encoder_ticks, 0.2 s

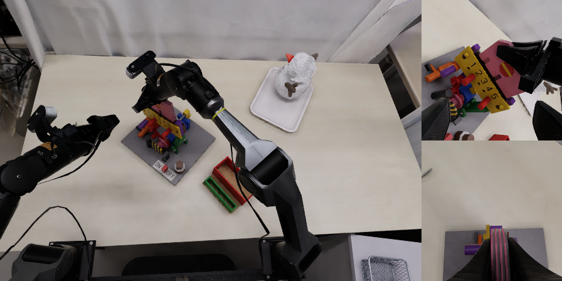R joints 41 130 -127 8 59 -11, 426 100 222, 36 44 -82, 77 -63 0, 12. L joints -10 55 -41 -41 31 -11, 281 186 288, 73 -43 -54, 12 -69 71, 70. Camera -3 0 859, 41 -11 -91, -2 -99 11
2513,3524,597,2134,2717,1918,12,1937,2675,1582,1587,2398,1925,70

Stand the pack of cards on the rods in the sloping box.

2514,3523,604,2139,2712,1909,0,1937,2675,1582,1587,2398,1925,70
